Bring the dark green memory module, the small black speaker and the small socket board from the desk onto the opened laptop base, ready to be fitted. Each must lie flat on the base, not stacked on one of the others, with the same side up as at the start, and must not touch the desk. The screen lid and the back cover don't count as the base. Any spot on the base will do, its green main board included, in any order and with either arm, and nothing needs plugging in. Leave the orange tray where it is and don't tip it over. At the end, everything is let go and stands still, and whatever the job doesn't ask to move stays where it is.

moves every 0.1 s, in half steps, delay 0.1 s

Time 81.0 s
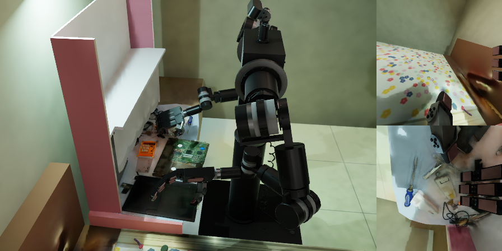C534 R474829720477590463433512573061e594763739 L497780519447584506564536567122e608746486

R496500502
R496500502
R496500502502498500500
R496500502
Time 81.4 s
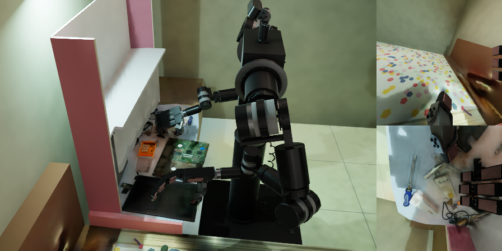C534 R473829720477590463432512573061e593763740 L497780519447584506564536567122e608746486

hold
hold
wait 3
R502500504498494500500
R504500508498488500500
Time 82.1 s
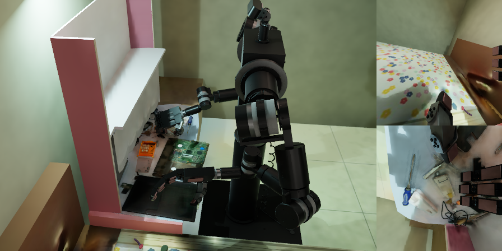C534 R473829720478590463431512572061e593763742 L497780519447584506564536567122e608746486

R502500510500492500500
R502500508500492500500
R504500506500490500500
R504500508500492502500
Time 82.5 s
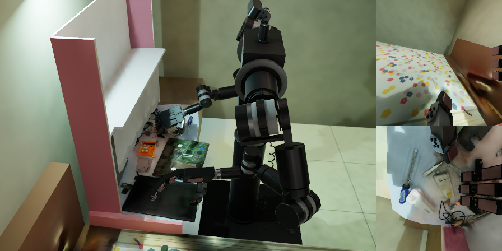C534 R473829722481590461426513566061e592763751 L497780519447584506564536567122e608746486

R502500508498492502500
R502502508500492500500
R502500508500494500500
R502500506500494500500
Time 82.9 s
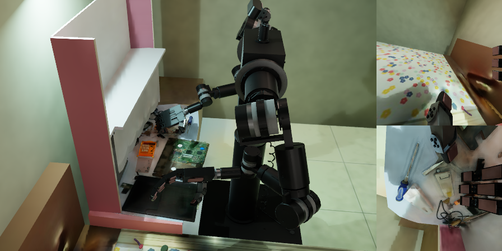C534 R474829723482590459422513561061e591762759 L497780519447584506564536567122e608746486

R502500506500494500500
R502498504500494500500
R502500504500494500500
R502500504498494500500
